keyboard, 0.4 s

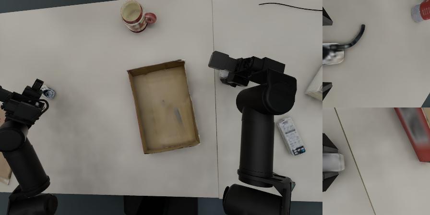R 159 715 101, -23 97 7, 29 0 96, 30. L -621 668 41, -52 79 33, 54 0 84, 84. Camera 739, -13 99 -3, 99 13 0

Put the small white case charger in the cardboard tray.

R> a1 r22 x30
